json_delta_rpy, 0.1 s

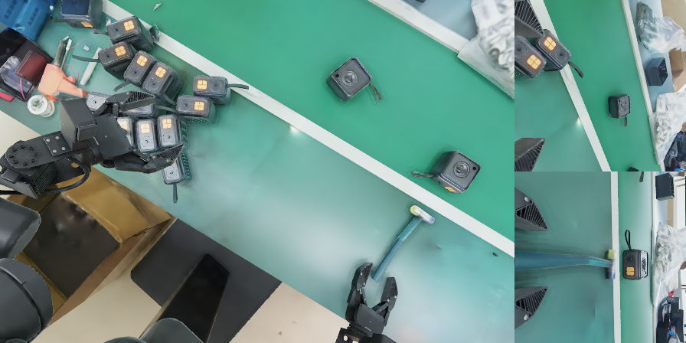R 337 -296 17, 89 15 -44, 17 -99 0, 67. L 263 329 221, 78 -22 -59, -26 -97 2, 108. Camera 296 127 749, 1 2 -100, 69 -72 -1

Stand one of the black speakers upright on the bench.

{"right": {"position": {"x": 0.0, "y": 0.6, "z": 1.0}, "grip": 1.00}}
